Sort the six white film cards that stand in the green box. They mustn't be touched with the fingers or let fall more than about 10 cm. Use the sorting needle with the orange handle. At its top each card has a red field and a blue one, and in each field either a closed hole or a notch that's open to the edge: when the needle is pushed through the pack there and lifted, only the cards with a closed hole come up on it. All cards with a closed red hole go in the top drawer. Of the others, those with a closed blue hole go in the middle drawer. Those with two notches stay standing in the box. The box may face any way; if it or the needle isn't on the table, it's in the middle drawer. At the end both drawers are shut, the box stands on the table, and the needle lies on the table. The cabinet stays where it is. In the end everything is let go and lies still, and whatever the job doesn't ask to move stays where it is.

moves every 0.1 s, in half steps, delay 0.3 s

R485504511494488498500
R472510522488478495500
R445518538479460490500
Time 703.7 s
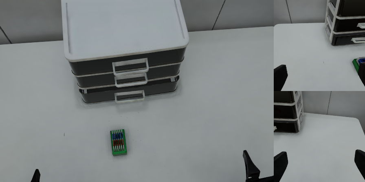C567 R577665290487547587598492519100 L432665277502550587600496500100

R426524548475446486500
R408532551473438484500
R400536548473436484500
R390542543475436482500
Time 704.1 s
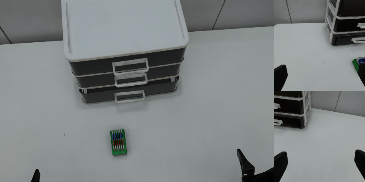C567 R570668294474556578593491537100 L432665277502550587600496500100

R380544541475434482500
R369546538479434482500
R365550537482436480500
R355558529485436483500
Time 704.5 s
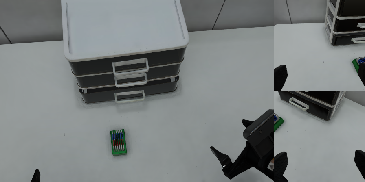C567 R553676300455572552571493570100 L432665277502550587600496500100

R352564524487438483500
R352572518491442483500
R352576514493446485500
R359580509495450488500
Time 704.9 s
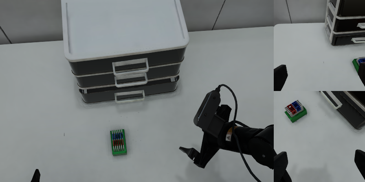C567 R531686305450583525540496591100 L432665277502550587600496500100

R361582505497452490500
R378578500499458492500
R394572498500464494500
R418556497500472496500
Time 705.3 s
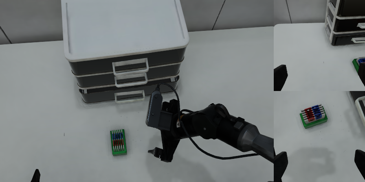C567 R508701307454589505511500599100 L432665277502550587600496500100

R436544497502478498500
R462524499502488500500
R480512500502494502500
R490504501
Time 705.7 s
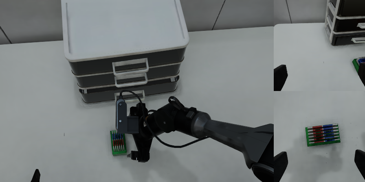C567 R493711307458590497494500600100 L432665277502550587600496500100

R492500501
R494502502
R494502502
R494502500
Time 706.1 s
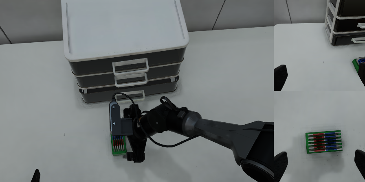C567 R491713306457590497492500600100 L432665277502550587600496500100

R496500500
hold
hold
hold
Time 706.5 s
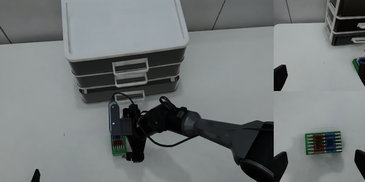C567 R491713306457590497491500600100 L432665277502550587600496500100

hold
R494516502500498500500
R488534505500496500500
R479554506500494500500
R475566508500492500500
R477562506500492500500
R480554504
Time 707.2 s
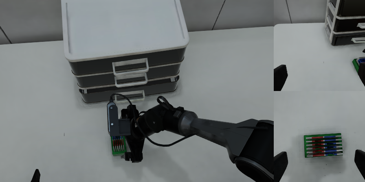C567 R489718307457590496489500599100 L432665277502550587600496500100

R484542503
R486536501
R492520499
R496510500
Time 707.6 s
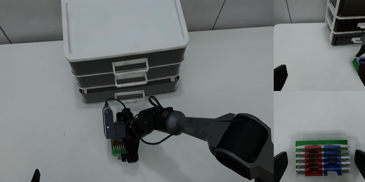C567 R486728308457590494486500599100 L432665277502550587600496500100

hold
hold
hold
hold
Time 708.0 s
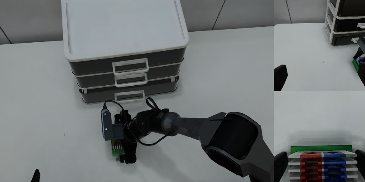C567 R485731308457590494486500599100 L432665277502550587600496500100

R500498500500500500493
R502498500500500500493
R502500500500500500486
R500500500500500500486
R500500500500500500486
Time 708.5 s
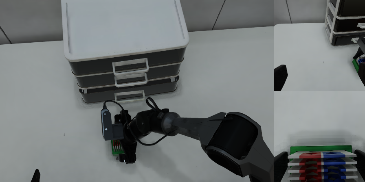C567 R485731308457590494486500599094 L432665277502550587600496500100

R500500500500500500486
R500500500500500500486
R500500500500500500493
R500500500500500500493
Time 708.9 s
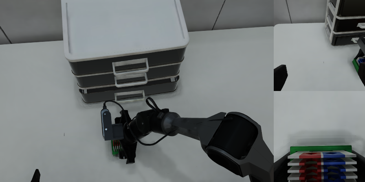C567 R485731308457590494486500599078 L432665277502550587600496500100

R500500500500500500493
hold
R502484500
R504468500
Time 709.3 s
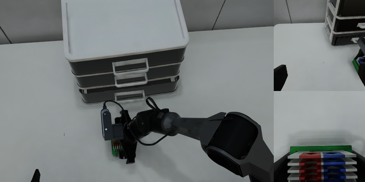C567 R485731308457590494486500599078 L432665277502550587600496500100

R508456499
R508442503
R504446504
R495454508502502506490
R493464509504502506490
R493468509504502506490
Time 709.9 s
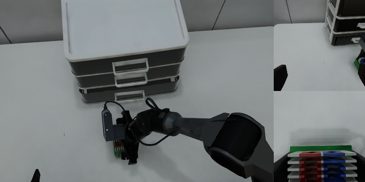C567 R487728306460591492484502599078 L432665277502550587600496500100

R491466509504502506490
R491466509504502506490
R493472509504502506490
R493482509
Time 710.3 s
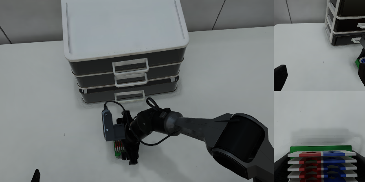C567 R487727306460591492484502599078 L432665277502550587600496500100

R496490506
R496496504
R496496504
R496496502
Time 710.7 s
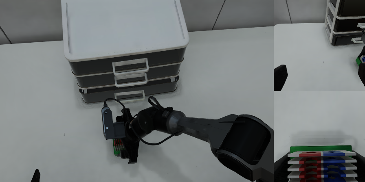C567 R486724307458591493485501599078 L432665277502550587600496500100

R498498502
R498498502
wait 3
R519494510500508498490 L507500519502508506460
R543488517500516496490 L515502537503518512460
R584484527498532494490 L529506569506532525462
R618486532499542492490 L543508590509544533481
R639490537499550490490 L556512601515550537492
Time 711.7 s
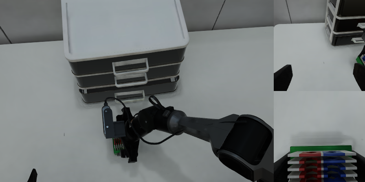C567 R487722308457590495489500599078 L432665279503550587600498497066

R645494540499554490490 L562512601519552540500
R643500542499556490490 L568516598521550542500
R639504541499556490490 L573518594523548542500
R633510545497554490490 L577524588527546544500
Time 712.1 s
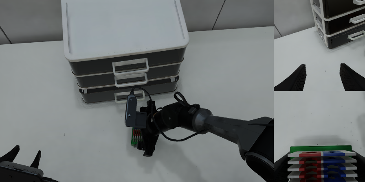C567 R507717314460592505515501599078 L440668294516548586594520472047

R631514547497554490490 L580526583528544546500
R624514558499554490490 L586530577530544549500
R619512568499554492490 L590532573530542549500
R610512585501554492490 L597536570534538549500
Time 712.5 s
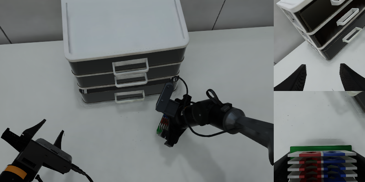C567 R529716323467593515546502589078 L452673309528544585575545452047

R602512600501554492490 L597538568536534549500
R585512619502550494490 L597538566538530547500
R572514628502546496490 L599540562541528545500
R560516631502542498490 L592534550541524539500
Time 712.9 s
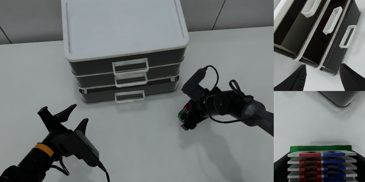C567 R547716336477594525572500569078 L468682320536542583545570445047

R553518635502540498490 L583532541537520535500
R547522636504540500490 L566522529530514526500
R543522638504540502490 L552518522524510520500
R533524637506538504490 L529506514515506509500
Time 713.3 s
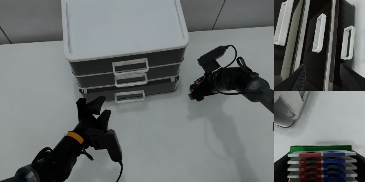C567 R557717359484593532588498547078 L483690328540535585515588456047

R525524636508536505490 L515500507510502503500
R519528616508532505490 L508494505
R516530596508526503490 L506494502
R511542557504516500490 L506496502
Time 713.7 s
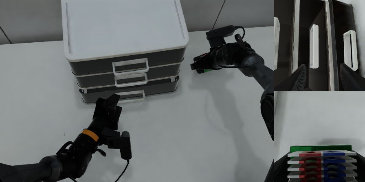C567 R562720382490592538597500526078 L488693331541531586505593464047

R508552531502508498490 L506496502
R505548512 L506496500
R503538510 L504498500
R501518512506498498490
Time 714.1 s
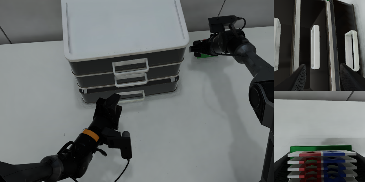C567 R564726393493591541599502513078 L489693331541530586505594465047

R501506512508498499490
R503502510506498498490
R503504508506498498490
R504506506
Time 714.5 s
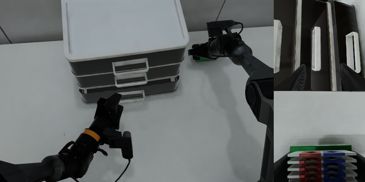C567 R564730393493591540599502513078 L489693331541530586505594465047

R502504506
R502504504
R502506502
R502506500
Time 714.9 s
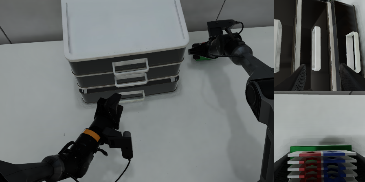C567 R564730394493590542599502513078 L489693331541530586505594465047

hold
hold
hold
R500500498498500500522 L509510515
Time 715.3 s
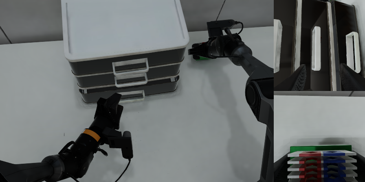C567 R564730395493590543599501514078 L489693331541530586505594465047

R500500500498500500522 L518522532
R500504496498500500515 L523526542
R501518486492500499500 L522524546
R502504478492500497500 L517514541
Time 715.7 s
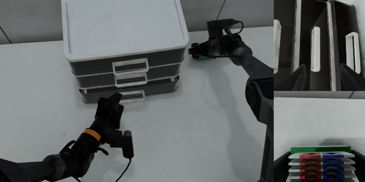C567 R564728397493589546599501514097 L491694333541530586506593465047

R504486474492500497500 L513506537
R505454466492500499500 L511502535
R503428462492502499500 L511504535
R503420438490500499500 L506508523
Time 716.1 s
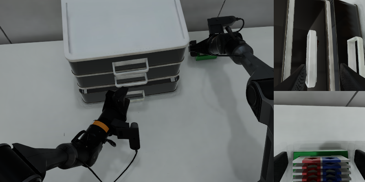C567 R564726396493589546599500514099 L495697340541529586506594466047

R501424416490498497500 L501508510
R499434388488496495500 L498508500498502504495
R498438371489494493500 L498508500498502504495
R493442363491492493500 L496508500498502504492
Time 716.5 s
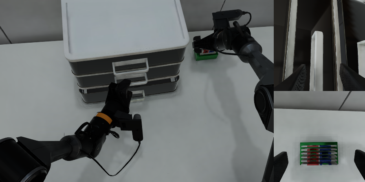C567 R566711390494589546599500514099 L496697345541528587507594466047

R489442359491492493500 L496506500498502504492
R473444361494490498495 L498506500498500502492
R459448364496490498495 L498504500498500502492
R444450367498488502492 L498500500500500500492
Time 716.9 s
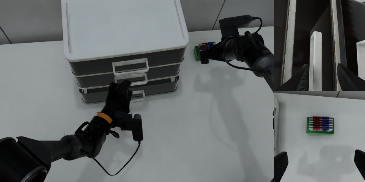C567 R565697370495589544598496519099 L496698344541529586506594466036

R440452367498488502492 L498500500500500500492
R442456369498486504492 L500498500500500500492
R448460371498486504492 L500498500500500500492
R459468384498486504492 L503500486498500500492
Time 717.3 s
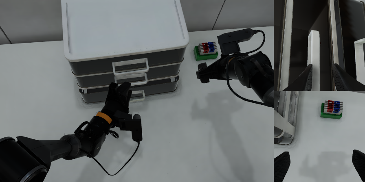C567 R557685350490588547596497526089 L496698345541530586506593465024

R468476397498488504492 L504500472498500500492
R478488420498492502492 L510502447494500500494
R487496437496494502492 L512504423492502499495
R495504459494498500492 L515506409490502499495
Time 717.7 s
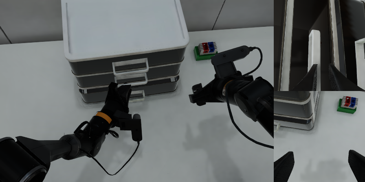C567 R548676332482585549594499535077 L496698344541530586506593465013

R502512476494500498492 L516506401488502497495
R503516484492500495494 L516506399488500497506
R505518488492500495500 L518506399488500497500
R503516488492500495500 L516508399486500499500
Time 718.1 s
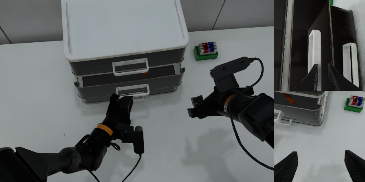C567 R546673326479584550593501538066 L498698332541533585506592462013

R503516490494502496500 L516508399486502497500
R503514490494502498500 L516508399486502497500
R502510494 L516508401486502497500
R502506498 L513508415488502499500
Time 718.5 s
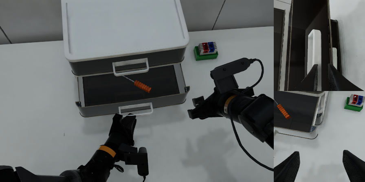C567 R546674325480585548593501538063 L500698316541537584507590457013

R500504500 L510508427488500499500
L506508454492500499500
L502506474
L501506486
